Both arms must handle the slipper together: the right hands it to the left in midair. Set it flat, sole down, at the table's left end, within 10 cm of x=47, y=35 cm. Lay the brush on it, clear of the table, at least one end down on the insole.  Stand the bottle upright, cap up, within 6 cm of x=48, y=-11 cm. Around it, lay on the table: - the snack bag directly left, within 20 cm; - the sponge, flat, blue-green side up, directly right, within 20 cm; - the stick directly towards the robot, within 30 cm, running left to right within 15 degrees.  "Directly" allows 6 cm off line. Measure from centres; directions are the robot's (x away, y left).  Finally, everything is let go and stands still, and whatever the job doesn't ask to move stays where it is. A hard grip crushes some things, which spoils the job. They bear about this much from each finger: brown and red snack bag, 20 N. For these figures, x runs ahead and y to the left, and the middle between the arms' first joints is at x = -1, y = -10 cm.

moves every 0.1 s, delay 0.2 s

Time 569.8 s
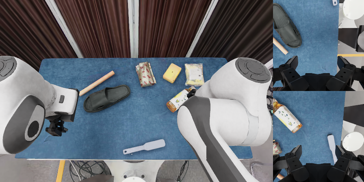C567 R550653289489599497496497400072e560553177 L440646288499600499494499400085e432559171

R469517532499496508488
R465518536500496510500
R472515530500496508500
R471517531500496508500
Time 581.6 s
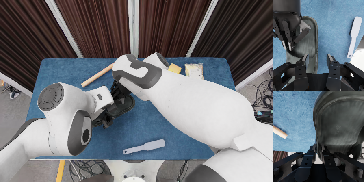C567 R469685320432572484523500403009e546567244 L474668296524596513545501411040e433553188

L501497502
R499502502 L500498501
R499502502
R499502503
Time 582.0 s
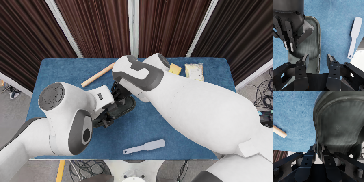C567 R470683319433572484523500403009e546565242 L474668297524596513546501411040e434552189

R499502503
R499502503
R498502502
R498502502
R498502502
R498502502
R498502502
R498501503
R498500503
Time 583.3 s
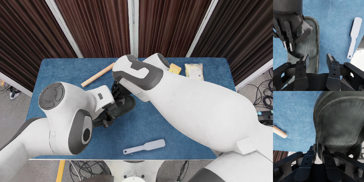C567 R469684319432572484523500403009e546566243 L474668297524596513545500411040e434552189

hold
L505509503
L510519506
L514528508
L516532510
L516531509
L513527509
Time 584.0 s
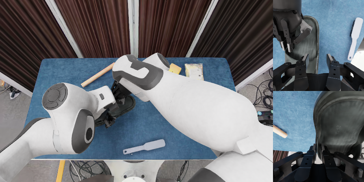C567 R469684319432572484523500403009e546566243 L475672297524596512547499412040e434552193

L510522508
L508518508502502500500
L506514507502502500500
L506513506502503500500
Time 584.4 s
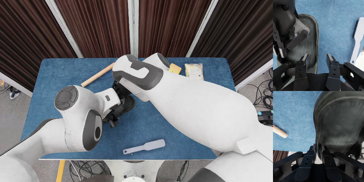C567 R469684319432572484523500403009e546566243 L478679298524596511547498412040e436551201

L505512505503503500500
L505512505503502500500
L505512505503502500500
L504509505503502500500
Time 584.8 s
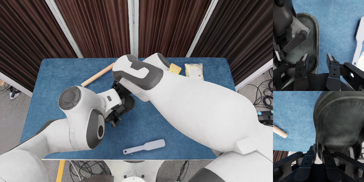C567 R469684319432572484523500403009e546566243 L479683299524596511547498412040e438551206

L503506505503502500500
L502503505503502500500
L502502504503502501500
L502501504503502501500
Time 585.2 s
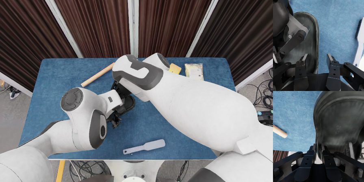C567 R469684319432572484523500403009e546566243 L479685299525596511547498412040e439551209

L502501504503502501460
L501502503502502501460
L501502501501502500464
L500501501501501500474
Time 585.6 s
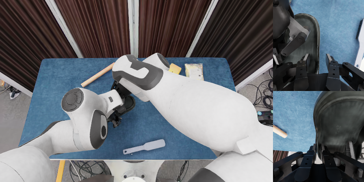C567 R469684319432572484523500403009e546566243 L480685300525596512546499411032e439551209

L500501500500501500484
L499500500500500500491
L499500500500500500491
L499500500500500500491
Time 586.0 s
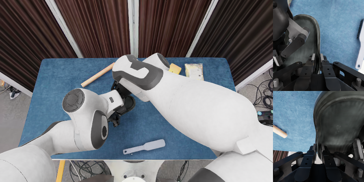C567 R469684319432572484523500403009e546566243 L480685300524596513545500411009e439551210

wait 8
R500500499500500500526
R500500499500500500526
R500500499500500500526
R500500500500500500516
R501501500500500500507 L502498500
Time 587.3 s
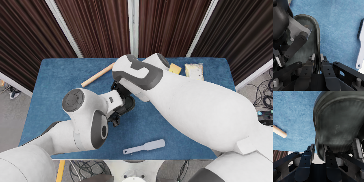C567 R469684319432572484523500403023e546566243 L480686300524596512545500411009e439551210

L502498500
L502498500
L502498500
L502498500
L502498500
L502498500
L502498499
R508492503 L501498499
R516483505
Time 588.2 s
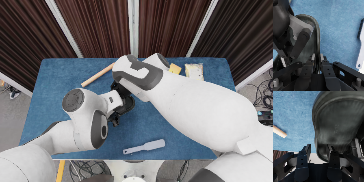C567 R469684319432572484523500403035e546566243 L480686300524596512545500411009e439551210

R527474507
R536469508501499498500
R540468507501498497500
R544477505501497496540
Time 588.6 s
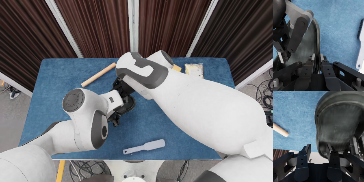C567 R473680321432571484523500403035e548564241 L480685300524596513545501411009e439551210

R546485503500496495540
R548493503500496494540
R535498502500497496535
R535501503501496496526 L491502499
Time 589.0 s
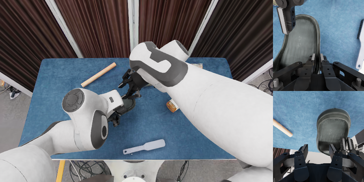C567 R486673324434574483526502404051e551561237 L480685300524596513545501411009e439551210

R537503503502495495517 L483504500499501500491
R544503504502493494507 L475505501
R534501504502495496500 L477504502
R532501505502495496500 L468504502500504500491
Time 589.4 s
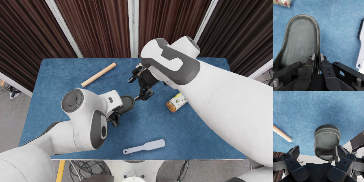C567 R498673324438576482529501404082e554561236 L479686300524596513545500411009e439551210

R531502506502494496500 L461503503500505500491
R533503506502493495500 L453504503499506499491
R526502507502495497500 L461502502499505499491
R527502508502495497500 L460501501499506499491
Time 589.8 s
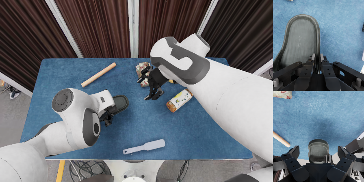C567 R509674325442579481533501406082e556561236 L470687302524596513543501410009e437551211

R529503509502494496500 L459500501499507500491
R533505510502493496500 L454499501499508500491
R527504510502494496500 L460499501499507500491
R528506511502495496500 L458498502499508500491
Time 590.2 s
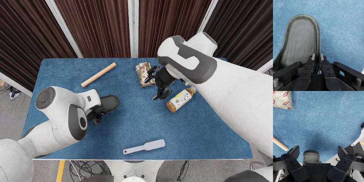C567 R517675325446581480537501407082e557561236 L458688303525596512540501408009e435551211

R529508511502494496500 L456498504499509500491
R532509511502494496500 L451498505499509501491
R527508511501494497500 L458498505499508501491
R528510512501494497500 L456500506499508501491
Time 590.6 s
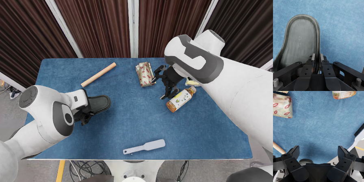C567 R525676326449584479540502408082e559561236 L448688303526596511536501407009e433551210

R530511513501494496500 L455501506498509501491
R533513514502493495500 L449503506498509501491
R527512513501494496500 L455504506498508501491
R528512513501494497500 L453509506497508501491
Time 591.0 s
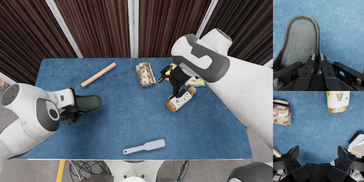C567 R535677327453586479544502410082e560561237 L435686304527596510530502405009e431551210

R529513513501494496500 L452512506497508502491
R533514514501494496500 L447515506497509502491
R527512513501495497500 L454514505496508502491
R529514513501495497500 L455522505496508502491
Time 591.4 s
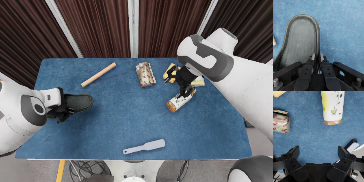C567 R543680328457588478548502412082e562562239 L423687305528595510525503403009e429551213

R530515513501494496500 L456529505496508502491
R534517513501494496500 L455535505496508502491
R527515513501495496500 L463531505497507501491
R530520513502495496500 L471536505497506500491
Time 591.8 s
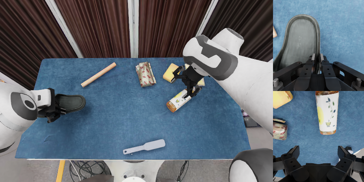C567 R552682328461589478551501414082e563563240 L412690306528596508520502402009e428552221

R531523513502494496500 L478538505498505500491
R530524514502494496500 L483537505498505500491
R527526514502495496500 L485534505498504501491
R523526515503496496500 L487529505498503502491
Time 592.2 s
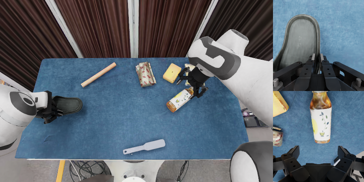C567 R560686328464590477555500416082e565565243 L407698306529596505515501401009e427555231

R519525515503496496500 L488524505
R516522514503497496500 L490520505
R513518514503497497500 L490516505
R509517514503498497500 L490516504
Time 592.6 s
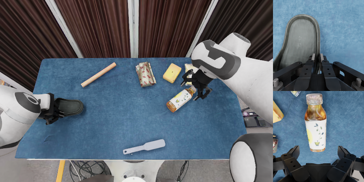C567 R566691328466591476557499418082e567567245 L406705307529596503514500401009e427557238

R506516513503498497500 L490516504
R504517512502498497500 L490517503
R503518511502498498500 L490518503
R502519510502498498500 L490518503
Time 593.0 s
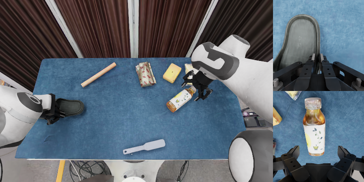C567 R568693328467592476558499418082e567568246 L405707307529596503513500401009e427559240

R502517511503498498500 L490516504
R502514511503498498500 L490513504
R502511511503498498500 L490510504
R501509511503498498500 L490509503
